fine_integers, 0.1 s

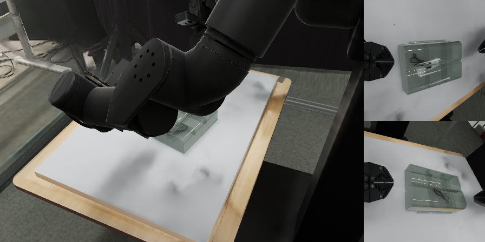R 272 -126 69, -34 66 -67, 89 -2 -46, 2. L 328 154 64, -33 -52 -79, -92 38 14, 2. Camera -37 730 700, 31 -68 -66, -91 -41 0
27174,-12607,6928,-17955,-14656,-2136,192,32813,15399,6424,14458,-20527,3239,231

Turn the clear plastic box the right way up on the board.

26362,-11047,5178,-17945,-14660,-2142,140,31810,16135,4689,14445,-20539,3244,142
